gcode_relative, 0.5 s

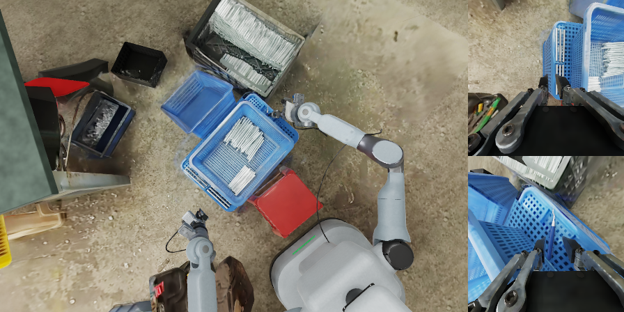R 694 -301 290, 39 23 -89, -55 -72 -42, 34. L 545 290 432, 37 -13 -92, 16 -97 20, 15. Camera 573 59 1728, 6 -4 -100, -63 -78 0

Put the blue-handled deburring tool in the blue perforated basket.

T1 G91 G1 X4.9 Y4.6 Z-1.0 A2.5 B1.5 C-2.0 S34.0
